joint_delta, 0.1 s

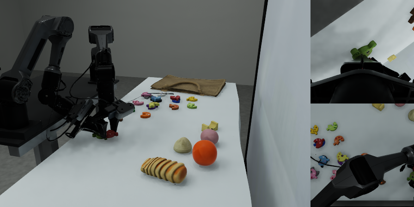R joints 78 134 -14 54 -66 69, 184 -123 23, 75 22 -62, 21 81 55, 0. L joints -62 146 -112 0 61 -44, 227 -127 29, -1 0 -100, 30 95 0, 48. Camera 627 -930 459, -25 91 -34, 96 27 0

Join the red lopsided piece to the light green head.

R497495495499520494500 L496499504505494508457
